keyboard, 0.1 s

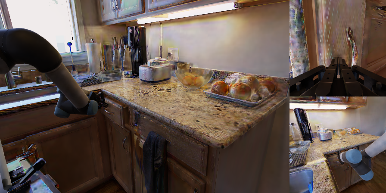R -270 392 1037, 64 58 50, -46 81 -36, 1. Camera 316, -1 31 95, 100 4 0

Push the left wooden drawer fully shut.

> d3 w2 x1
